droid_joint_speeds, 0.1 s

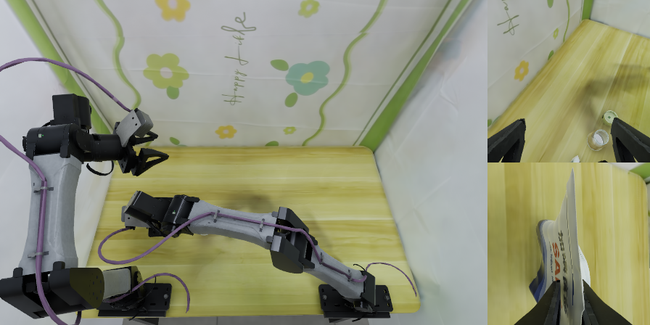R joints 75 142 132 -46 17 -27, 206 265 129, 43 44 -79, 88 0 48, 13. L joints 10 75 89 -75 54 54, 279 220 362, 42 -74 -52, -86 -50 2, 66. Camera -128 24 908, 56 -2 -83, 0 -100 2

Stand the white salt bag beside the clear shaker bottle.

[-0.03, 0.01, 0.02, 0.00, -0.02, -0.02, 1.00, 0.00, 0.00, 0.00, 0.00, 0.00, 0.00, 0.26]
